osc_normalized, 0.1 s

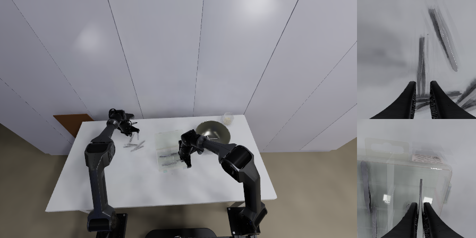R 298 -35 62, -4 14 -99, -97 -26 1, 6. L 487 300 59, 6 1 -100, -25 -97 -2, 13. Camera -85 -7 913, 62 -1 -78, -4 -100 -1

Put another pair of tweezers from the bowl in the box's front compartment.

[-0.001, 0.002, -0.006, 0.002, 0.007, -0.035, 1.00, 0.000, 0.000, 0.000, 0.000, 0.000, 0.000, 0.76]
